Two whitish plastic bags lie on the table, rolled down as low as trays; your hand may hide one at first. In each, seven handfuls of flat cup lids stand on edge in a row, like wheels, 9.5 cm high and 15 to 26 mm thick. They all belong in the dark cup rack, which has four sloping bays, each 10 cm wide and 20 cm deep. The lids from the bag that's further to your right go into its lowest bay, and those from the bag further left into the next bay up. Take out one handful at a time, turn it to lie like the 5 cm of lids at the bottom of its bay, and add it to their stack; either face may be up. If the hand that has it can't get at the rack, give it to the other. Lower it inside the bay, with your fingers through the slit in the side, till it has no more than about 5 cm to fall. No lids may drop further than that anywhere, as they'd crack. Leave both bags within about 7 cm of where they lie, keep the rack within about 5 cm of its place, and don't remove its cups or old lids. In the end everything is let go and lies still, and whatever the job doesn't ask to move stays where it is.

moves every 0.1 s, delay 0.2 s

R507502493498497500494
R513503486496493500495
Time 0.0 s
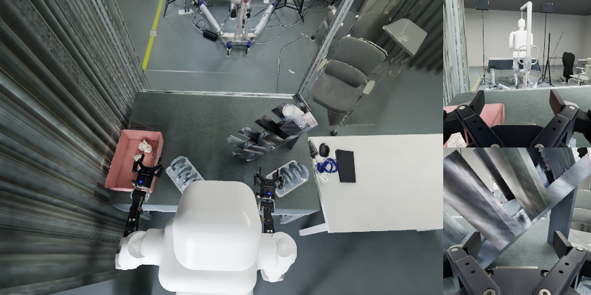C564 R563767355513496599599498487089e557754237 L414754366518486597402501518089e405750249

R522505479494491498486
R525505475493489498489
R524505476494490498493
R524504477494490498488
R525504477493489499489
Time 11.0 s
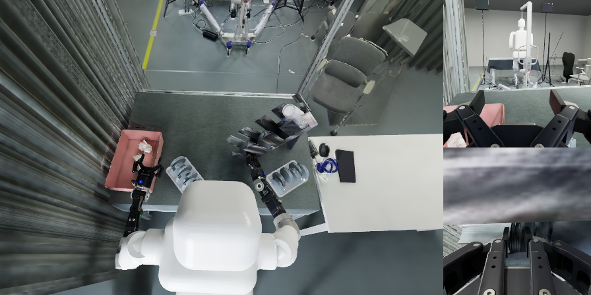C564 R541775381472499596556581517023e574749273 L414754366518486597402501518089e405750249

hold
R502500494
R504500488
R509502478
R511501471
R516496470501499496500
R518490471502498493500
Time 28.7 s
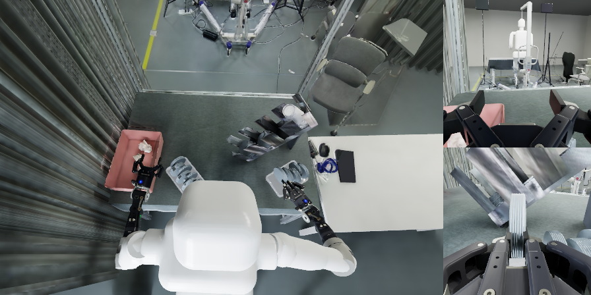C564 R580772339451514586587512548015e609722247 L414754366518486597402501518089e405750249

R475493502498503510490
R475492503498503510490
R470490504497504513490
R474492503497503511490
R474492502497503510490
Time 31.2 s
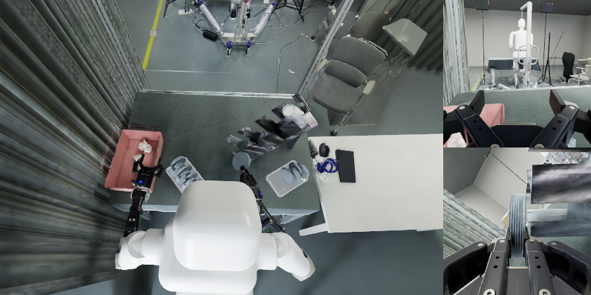C564 R529747347472499596556581517015e580747244 L414754366518486597402501518089e405750249

R491497520
R488496529500499500490
R486496533
R489495529
R488495528
R487497531
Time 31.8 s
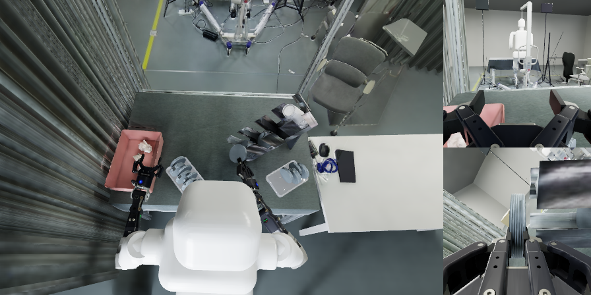C564 R524745360471499596556581518015e576750255 L414754366518486597402501518089e405750249

R490497523
R495502522
R497509526
R506515520
R515521511
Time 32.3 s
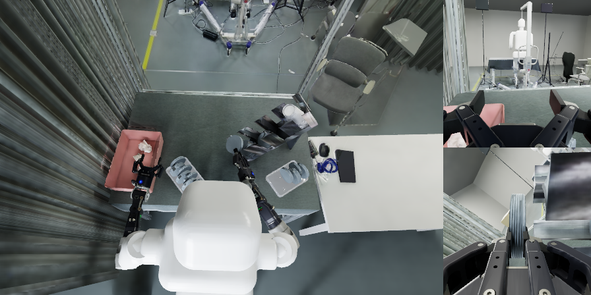C564 R520747373471499596557581518015e571752265 L414754366518486597402501518089e405750249

R522528507
R523530507
R519525506
R519524506
R521526507e498500503
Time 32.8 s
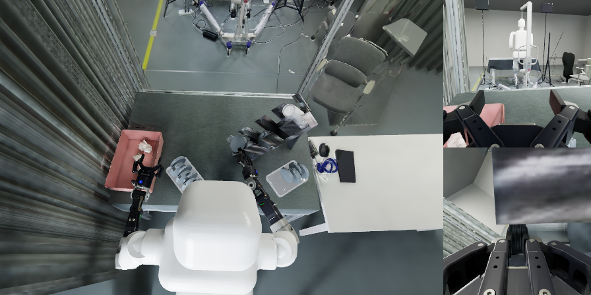C564 R529759377471499596556581518015e572751268 L414754366518486597402501518089e405750249

R517521506e497501502
R508511503
R504506502
R503504502499500500514
R501501501499500500514
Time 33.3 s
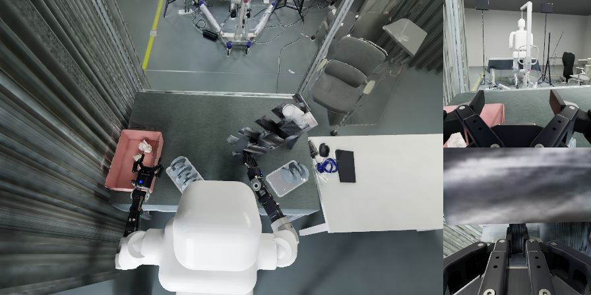C564 R536768379471499596556581518015e572751269 L414754366518486597402501518089e405750249

R500500501500500500510
hold
hold
hold
hold
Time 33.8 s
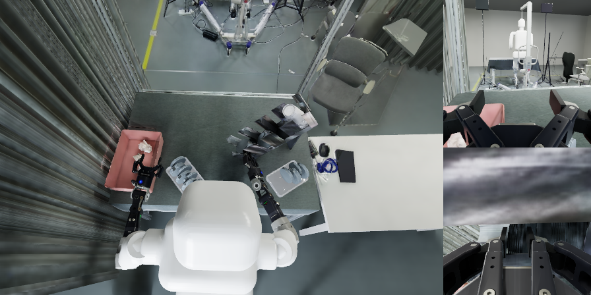C564 R536768379471500596556581517027e572751269 L414754366518486597402501518089e405750249

R503500493
R505500486
R510502475
R513502468
R509503478
R517504485499498494500
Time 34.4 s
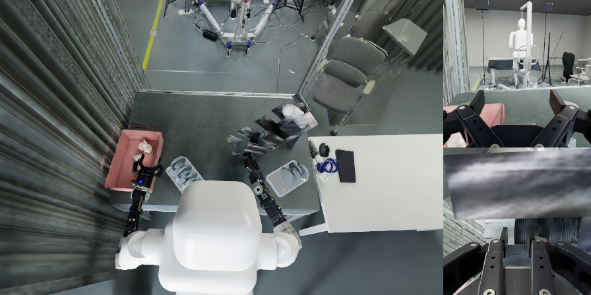C564 R538767371471499596556581518027e576750263 L414754366518486597402501518089e405750249

R528502485499496490500
R528504485499496490500
R527504488499495490500
R531504488499494487500
R531503490500495488500
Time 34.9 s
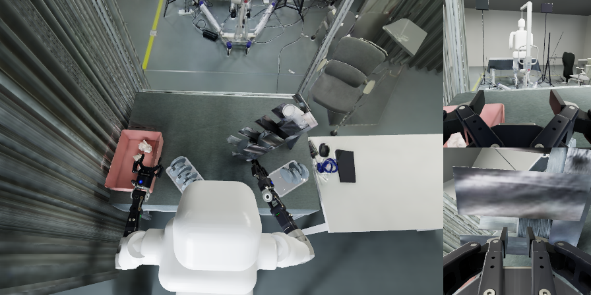C564 R549769363465505593565573520027e587745256 L414754366518486597402501518089e405750249

R530504490500495488506
R533505489499495487507
R531504490499496488505
R531505490499495488500
R533505489499494487500
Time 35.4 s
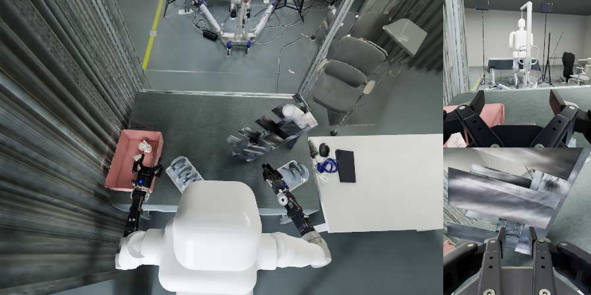C564 R564770358459514590577558527033e598736253 L414754366518486597402501518089e405750249

R531504491499495488500e513485496
R530504490499495488500e512485496
R533505488499495487500
R532504490499496488500
R531503491499495488506
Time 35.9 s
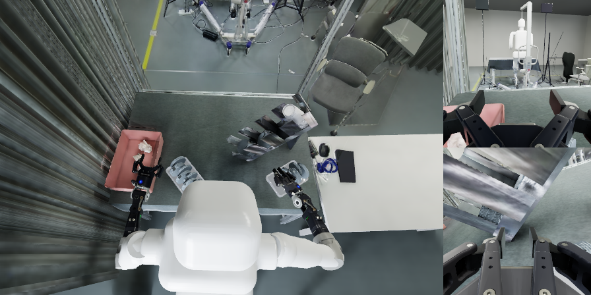C564 R579772352454525585585540534033e606727252 L414754366518486597402501518089e405750249

R533503489499494487506
R531503491499496488500
R531503491499496488500
R531503490499495488500
R529503491499495489500e510481507
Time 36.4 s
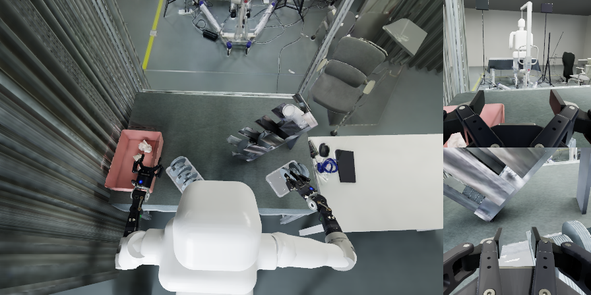C564 R594774347453537580588522542039e611719253 L414754366518486597402501518089e405750249

R517502495500497494500e507485507
R515501496500498494505
R514502495499497494505
R515501495499498494500
R512500497500498495500
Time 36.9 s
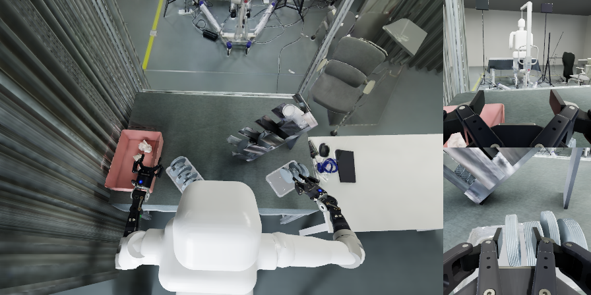C564 R603776343453544577588511547043e614713255 L414754366518486597402501518089e405750249

R510501497500498496500
R508501498500499497500e504490506
R508500498499499497500e505489507
R509500498499499497500
R508500498500499497500
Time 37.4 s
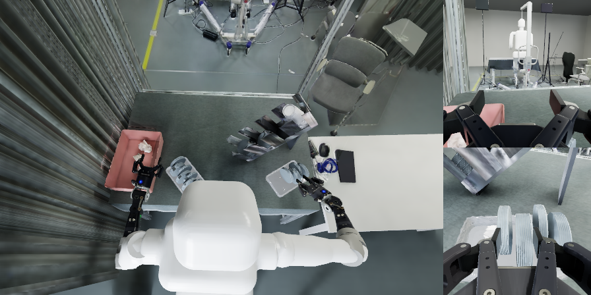C564 R608777342454547575587505549043e615711256 L414754366518486597402501518089e405750249

R506501497
R504500498
Re502495503
Re502495503
R501499501
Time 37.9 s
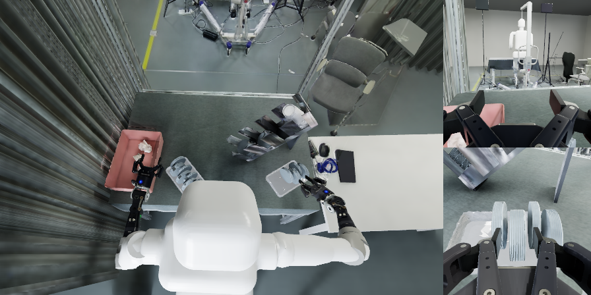C564 R610777341455548575586504550043e616709257 L414754366518486597402501518089e405750249

hold
hold
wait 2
R500504501
R499508502
R496517505
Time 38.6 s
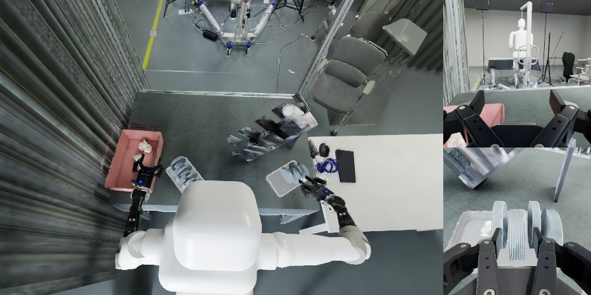C564 R611777341455549575587503550043e615710259 L414754366518486597402501518089e405750249

R495522507
R494521507
R494518507
R495512504e495505513
R497507503e499499510
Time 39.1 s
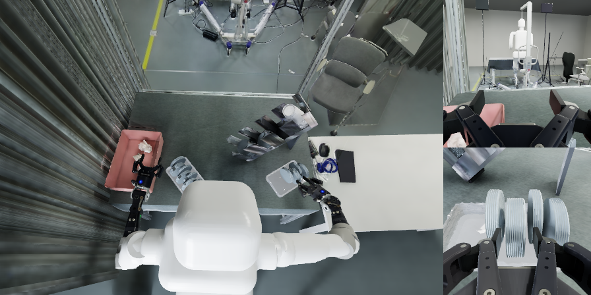C564 R609786344455549575587503550043e612716263 L414754366518486597402501518089e405750249

R501503501500499499460
R500500502500500499460
R498501500500500500469
R499500499500500500476
R500501499500500500477
